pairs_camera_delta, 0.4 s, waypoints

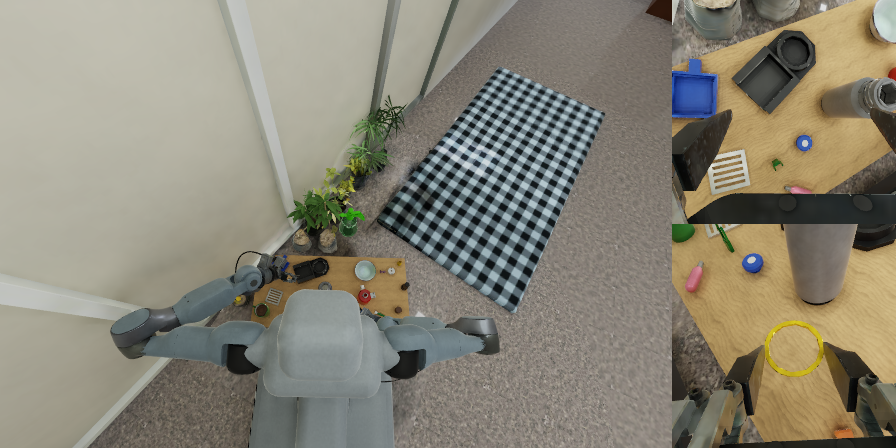R 26 430 1354, -62 -2 78, 59 -67 45, 48. L -211 226 1270, 38 9 92, 87 30 -39, 101. Camera 1557, 2 -42 -91

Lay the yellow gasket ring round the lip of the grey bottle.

R: position x=-19 y=-7 z=-58 rotation rx=-3.5 ry=-7.1 rz=-6.5 grip=-3 | L: position x=+51 y=+62 z=+18 rotation rx=+17.0 ry=+22.1 rz=+15.1
